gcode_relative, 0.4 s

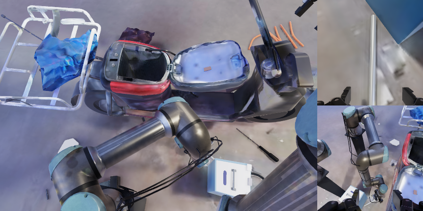R 538 -238 1036, -36 46 -81, 86 50 -10, 62. L 430 -99 49, -16 -20 -97, -83 55 3, 87. Camera 93 28 1397, 41 16 -90, 17 -98 -9

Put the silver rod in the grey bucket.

T1 G91 G1 X0.0 Y0.0 Z0.0 A0.0 B0.0 C0.0 S61.9
T2 G91 G1 X-0.2 Y0.2 Z0.5 A0.1 B-0.2 C-0.1 S87.6
